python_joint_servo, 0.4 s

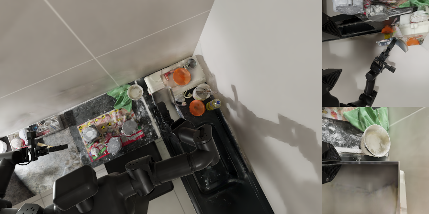R joints -20 -104 79 -125 -88 -16 -15, 318 -415 164, 63 10 -77, 4 -99 -9, 5. L joints -50 63 -76 -79 83 55 -81, 297 194 255, -23 -97 -3, -9 -1 100, 54. Camera 134 -370 1490, 13 -5 -99, -39 -92 0
right.servo_j([-0.354, -1.816, 1.385, -2.181, -1.539, -0.274, -0.257])
right.gripper.move(0.005)
left.servo_j([-0.873, 1.105, -1.321, -1.383, 1.443, 0.964, -1.411])
left.gripper.move(0.054)

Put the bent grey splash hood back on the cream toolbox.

right.servo_j([-0.371, -1.787, 1.228, -2.149, -1.600, -0.141, -0.273])
right.gripper.move(0.000)
left.gripper.move(0.055)
